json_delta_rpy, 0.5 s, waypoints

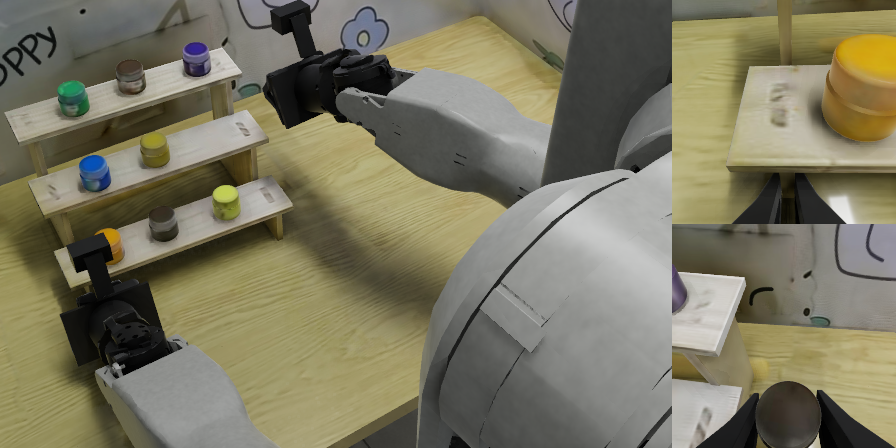R 720 -157 154, 86 -6 -50, -7 -100 0, 35. L 673 167 22, 89 -17 -42, -19 -98 0, 8. Base. Camera -100 436 909, 54 -45 -71, -64 -77 0

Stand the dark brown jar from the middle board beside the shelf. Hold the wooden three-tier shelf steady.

{"right": {"position": {"x": 62.4, "y": -92.0, "z": -83.5}, "rotation": {"roll": -0.2, "pitch": 0.7, "yaw": -7.3}, "grip": 0.00}, "left": {"position": {"x": 0.0, "y": 0.2, "z": 0.0}, "rotation": {"roll": 0.1, "pitch": 0.0, "yaw": 0.0}, "grip": 0.00}}
